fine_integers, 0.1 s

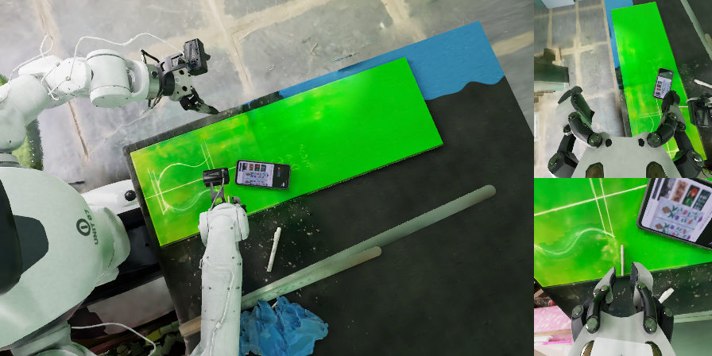R 382 -24 57, 5 26 -97, 98 -18 0, 24. L 456 244 273, 81 -11 -58, -14 -99 0, 120. Camera 451 -128 1162, 5 13 -99, 94 -34 1
38189,-2362,5687,-22708,-18920,-3015,2425,45554,24427,27333,27290,-1873,14112,12020

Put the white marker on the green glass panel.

38017,-2340,4868,-22710,-18910,-2964,2392,45554,24427,27333,27290,-1873,14112,12020
